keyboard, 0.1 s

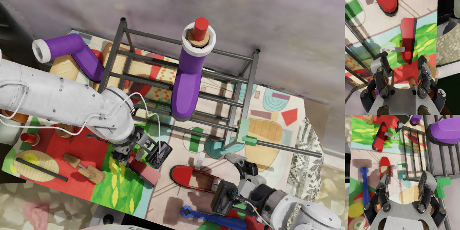R 130 748 24, -62 59 52, 33 -40 85, 84. L -111 835 75, 13 95 -28, -57 -16 -81, 73. Camera 960, 0 98 22, 100 0 0

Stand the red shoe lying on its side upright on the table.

R> a3 L> a4 f4 s1 x1
